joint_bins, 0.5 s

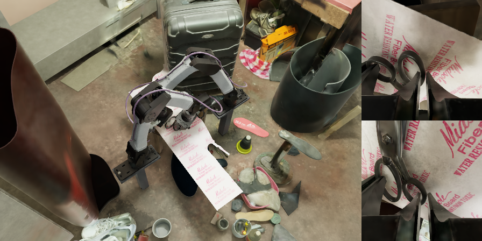R joints 90 105 58 -41 -17 -18, -40 -6 301, -30 3 -95, 91 32 -27, 10. L joints -110 117 76 -50 -7 -39, -111 -31 298, 13 -1 -99, -94 -33 -12, 8. Camera 553 -438 1566, -42 31 -85, 59 80 0

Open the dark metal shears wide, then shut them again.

128 127 128 128 129 129 0 128 127 127 129 128 127 0
